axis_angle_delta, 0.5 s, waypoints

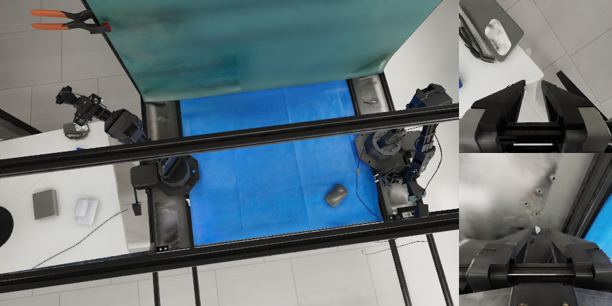R -148 -474 16, -1 12 -99, -27 96 12, 18. L 309 821 87, 18 24 -95, 81 -58 1, 20. Camera -309 268 1396, 26 -4 -96, -13 -99 0

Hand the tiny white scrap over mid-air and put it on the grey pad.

right position: 0.0 0.0 0.0; gripper: 1.8
left position: -1.1 8.6 -6.6; rotation: 0.75 -0.42 0.51 2.8; gripper: 1.4
